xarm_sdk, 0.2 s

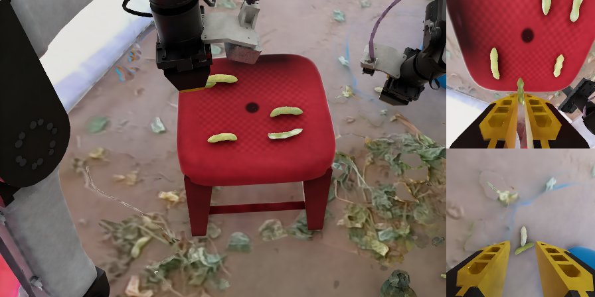R 607 -159 44, 39 27 -88, 92 -17 35, 38. L 328 171 280, -2 -5 -100, -94 -35 4, 8. Camera -24 7 687, 51 19 -84, 25 -97 -6
right.set_servo_cartesian([606.8, -159.1, 44.0, 158.4, -18.3, 86.4])
right.set_gripper_position(342)
left.set_servo_cartesian([328.0, 170.7, 279.9, 177.9, -2.0, -69.3])
left.set_gripper_position(76)

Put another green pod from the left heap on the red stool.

right.set_servo_cartesian([616.9, -160.3, 48.0, 155.9, -19.0, 87.8])
right.set_gripper_position(364)
left.set_servo_cartesian([343.1, 153.7, 278.0, 180.0, -3.8, -72.6])
left.set_gripper_position(49)
